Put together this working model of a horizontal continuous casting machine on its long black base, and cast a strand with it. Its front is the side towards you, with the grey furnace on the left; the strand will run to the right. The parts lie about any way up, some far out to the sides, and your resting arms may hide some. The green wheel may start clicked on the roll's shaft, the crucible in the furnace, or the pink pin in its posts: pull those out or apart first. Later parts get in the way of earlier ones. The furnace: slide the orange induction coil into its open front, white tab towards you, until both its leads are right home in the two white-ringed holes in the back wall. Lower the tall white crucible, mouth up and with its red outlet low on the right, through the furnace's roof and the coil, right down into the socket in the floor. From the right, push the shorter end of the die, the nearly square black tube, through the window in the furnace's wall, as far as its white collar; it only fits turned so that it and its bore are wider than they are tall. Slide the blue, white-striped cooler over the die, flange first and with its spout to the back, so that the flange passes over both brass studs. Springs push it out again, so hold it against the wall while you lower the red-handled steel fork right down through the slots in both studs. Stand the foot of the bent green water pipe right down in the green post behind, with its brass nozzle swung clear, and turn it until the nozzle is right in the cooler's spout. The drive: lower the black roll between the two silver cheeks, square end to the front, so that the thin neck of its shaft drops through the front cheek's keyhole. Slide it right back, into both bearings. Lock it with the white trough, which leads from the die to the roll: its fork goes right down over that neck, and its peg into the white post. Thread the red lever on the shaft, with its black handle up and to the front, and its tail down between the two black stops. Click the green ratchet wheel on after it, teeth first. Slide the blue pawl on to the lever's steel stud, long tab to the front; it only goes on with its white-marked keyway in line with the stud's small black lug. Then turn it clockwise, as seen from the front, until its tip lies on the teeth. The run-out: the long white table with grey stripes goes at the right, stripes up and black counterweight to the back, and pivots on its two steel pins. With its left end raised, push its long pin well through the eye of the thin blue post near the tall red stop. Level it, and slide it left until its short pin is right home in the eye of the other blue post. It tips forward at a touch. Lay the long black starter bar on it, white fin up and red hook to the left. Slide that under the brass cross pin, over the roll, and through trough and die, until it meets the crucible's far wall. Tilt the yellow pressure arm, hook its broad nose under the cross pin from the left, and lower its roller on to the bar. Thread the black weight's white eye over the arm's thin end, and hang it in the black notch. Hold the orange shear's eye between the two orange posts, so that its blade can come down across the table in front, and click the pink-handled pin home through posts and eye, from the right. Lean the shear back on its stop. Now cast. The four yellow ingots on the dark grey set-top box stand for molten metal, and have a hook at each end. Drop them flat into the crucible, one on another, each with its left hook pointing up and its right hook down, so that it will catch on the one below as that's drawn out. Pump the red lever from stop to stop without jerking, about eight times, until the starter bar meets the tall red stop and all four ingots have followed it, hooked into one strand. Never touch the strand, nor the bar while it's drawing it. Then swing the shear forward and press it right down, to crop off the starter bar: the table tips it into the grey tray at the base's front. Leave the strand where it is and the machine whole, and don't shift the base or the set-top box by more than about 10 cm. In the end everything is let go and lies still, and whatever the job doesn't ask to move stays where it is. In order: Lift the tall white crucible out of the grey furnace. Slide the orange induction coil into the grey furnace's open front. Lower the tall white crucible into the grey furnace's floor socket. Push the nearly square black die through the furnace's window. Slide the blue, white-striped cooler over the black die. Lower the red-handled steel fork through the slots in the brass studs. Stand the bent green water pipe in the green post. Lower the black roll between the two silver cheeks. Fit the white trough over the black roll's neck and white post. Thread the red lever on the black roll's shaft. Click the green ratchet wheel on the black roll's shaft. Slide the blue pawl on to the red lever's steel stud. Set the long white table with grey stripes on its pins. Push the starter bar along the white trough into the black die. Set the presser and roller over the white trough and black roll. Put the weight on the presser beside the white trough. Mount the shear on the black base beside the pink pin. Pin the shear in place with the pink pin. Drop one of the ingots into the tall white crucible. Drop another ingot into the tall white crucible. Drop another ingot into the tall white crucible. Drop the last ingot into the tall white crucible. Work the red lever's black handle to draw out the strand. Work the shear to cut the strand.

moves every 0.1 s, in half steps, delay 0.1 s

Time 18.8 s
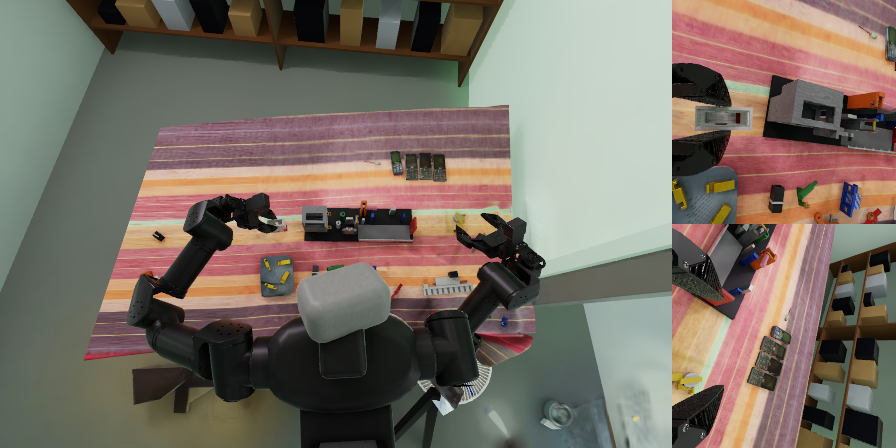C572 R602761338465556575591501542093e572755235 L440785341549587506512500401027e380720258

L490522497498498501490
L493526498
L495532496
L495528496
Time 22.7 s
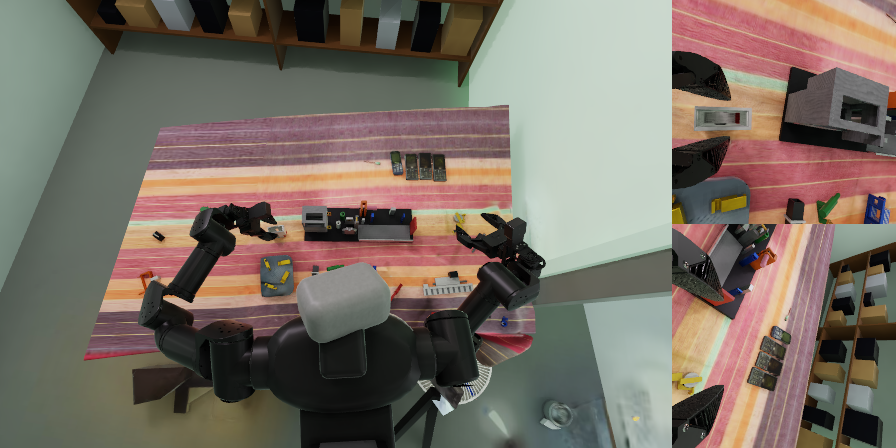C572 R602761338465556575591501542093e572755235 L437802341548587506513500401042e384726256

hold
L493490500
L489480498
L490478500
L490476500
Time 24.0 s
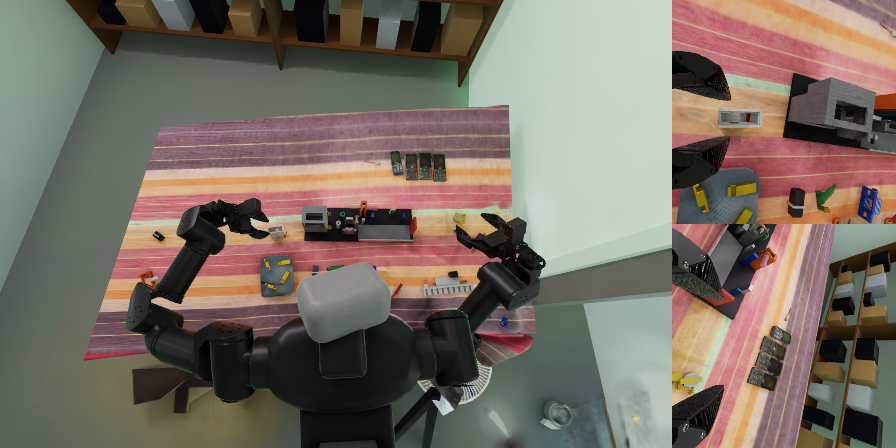C572 R602761338465556575591501542093e572755235 L431792340548587506513499401042e379720254

L486470498
L490478500
L496488501
L500494500
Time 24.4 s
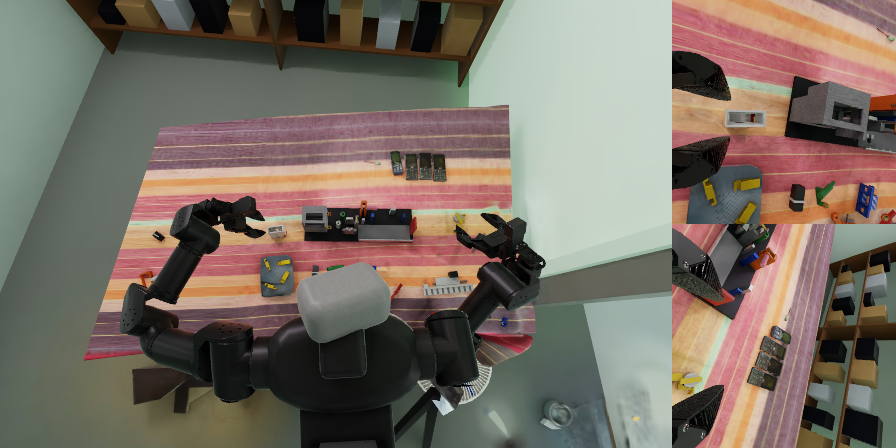C572 R602761338465556575591501542093e572755235 L428788340548588506514499401042e378718253

L500496500
hold
hold
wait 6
L489500496501498504488
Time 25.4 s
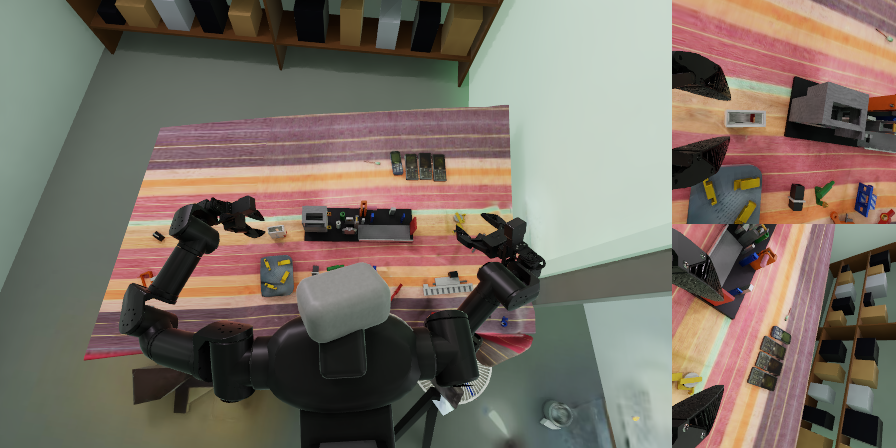C572 R602761338465556575591501542093e572755235 L428787340548587506514499401042e377717253

L478502491500496507488
L472502489499496508490
L470504490497496510500
L470504490497496510500
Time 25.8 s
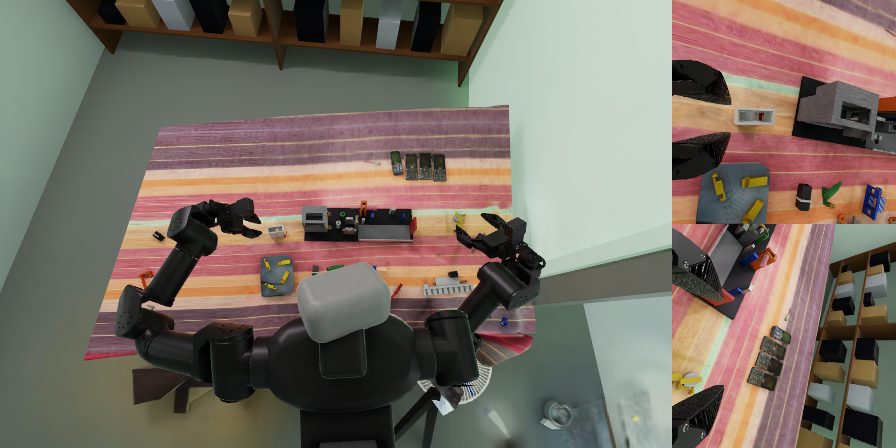C572 R602761338465556575591501542093e572755235 L424787338544589507516500401031e376715252

L470504487497496510500
L477504490499498508500
L477504490499498508500
L474504489499498508500
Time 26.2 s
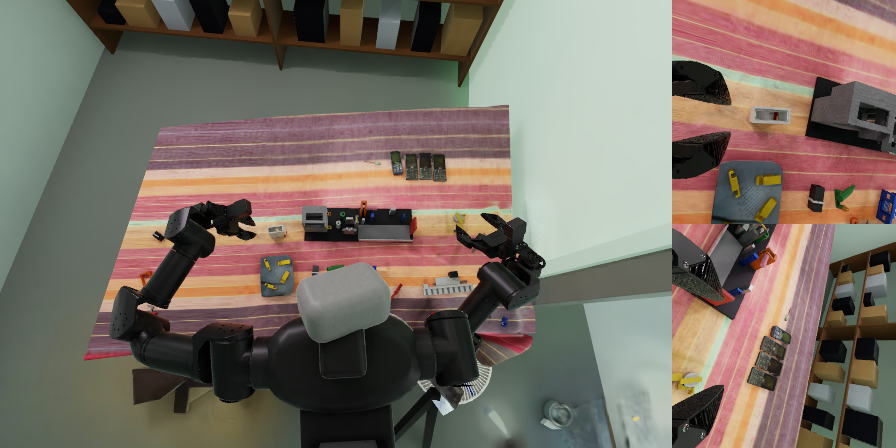C572 R602761338465556575591501542093e572755235 L419788336539592506518499402030e374713250

L469506489497496510500
L469506489497496510500
L470504487497496510500
L470504487497496510500
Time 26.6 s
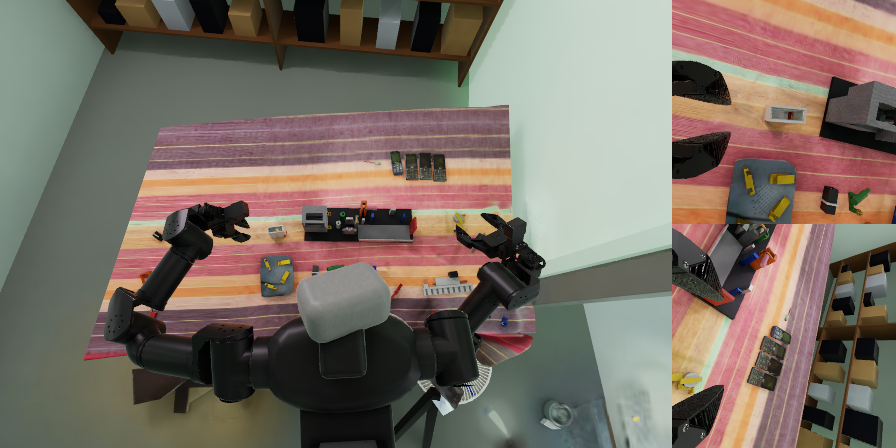C572 R602761338465556575591501542093e572755235 L414788334533594506520499402030e373711249

L470504487497498510500
L476506488499498508500
L476506488499496508500
L473504488497496510500
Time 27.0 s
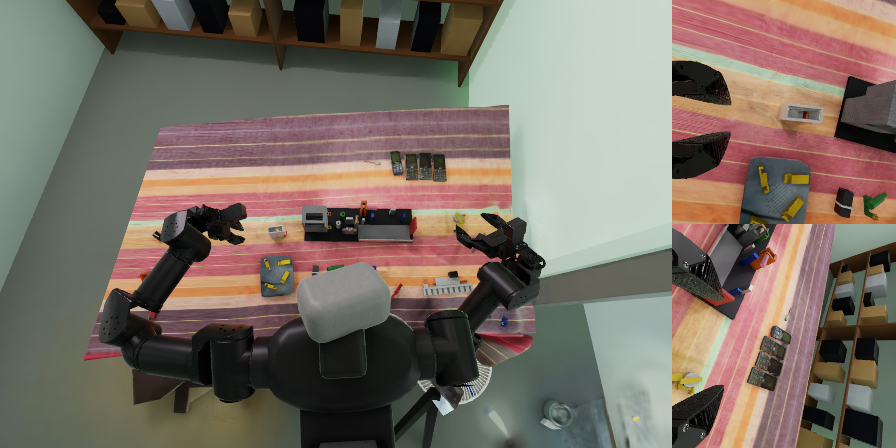C572 R602761338465556575591501542093e572755235 L409789332528596506522499402030e372708248

L469504489497496510500
L472504489497498510500
L469504489498498511500
L470504487497496510500
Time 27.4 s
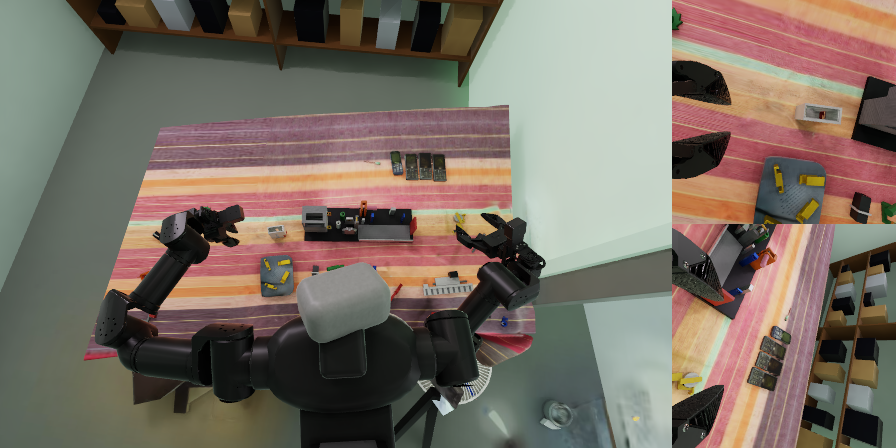C572 R602761338465556575591501542093e572755235 L403789330521598505524499403030e371707247

L470504487497496510500
L476504488498498507500
L476504488499498508500
L472504489499496508500
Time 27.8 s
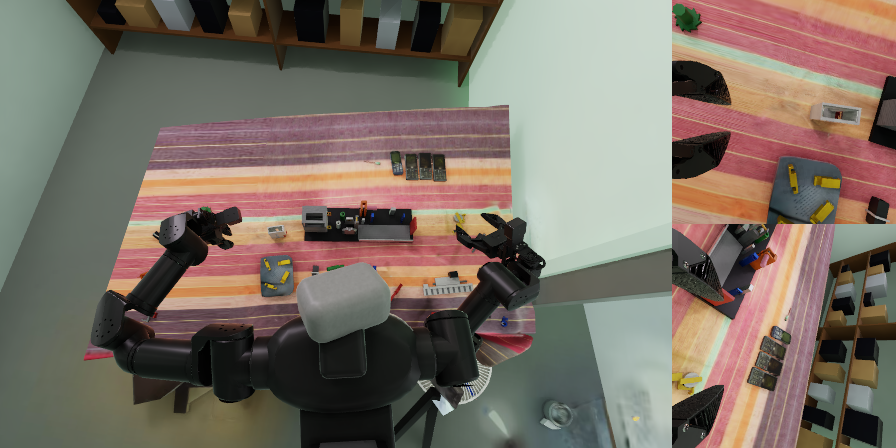C572 R602761338465556575591501542093e572755235 L398790328515599504526500404030e370705246

L470504487497496510500
L470504487497496510500
L472504486497496510500
L470504487497496510500
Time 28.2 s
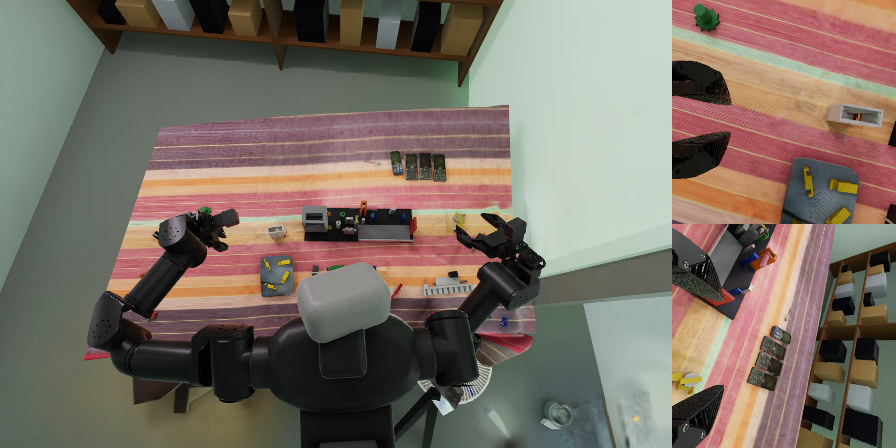C572 R602761338465556575591501542093e572755235 L392790326509600503529500404030e369703245

L470504487497496510500
L474504489499498508500
L476504488499498508500
L473504488499498508500e500502493
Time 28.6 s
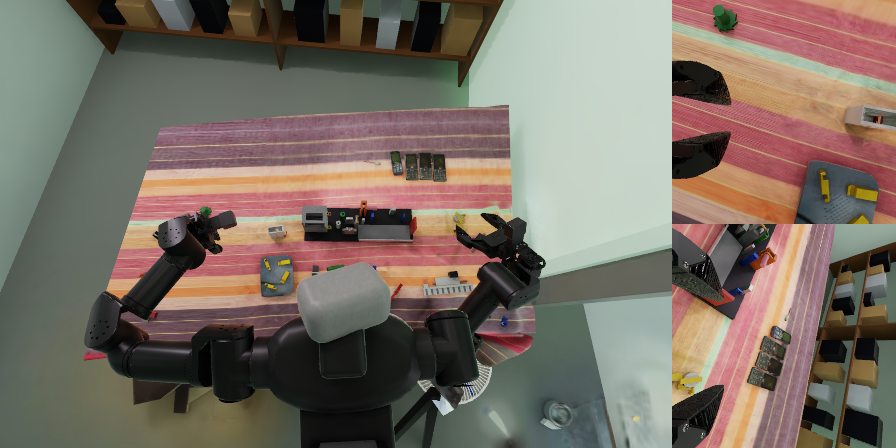C572 R602761338465556575591501542093e572755235 L387790324503600502531501405030e369701244

L470504487498496507500
L472504489498496507500
L469504489499496508500
L468504487499496508500
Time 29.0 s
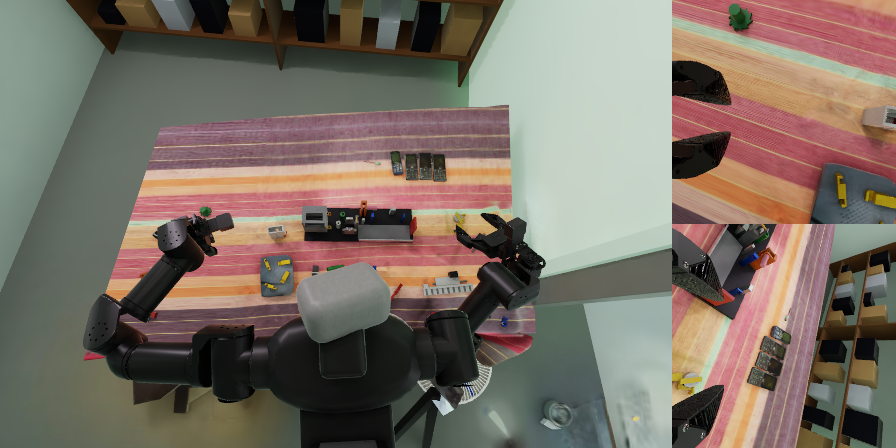C572 R602761338465556575591501542093e572755235 L382791322498600501533502405030e369701243

L469504486496496508500
L476504488498498507500
L473504491499498506500
L470502487499498506500
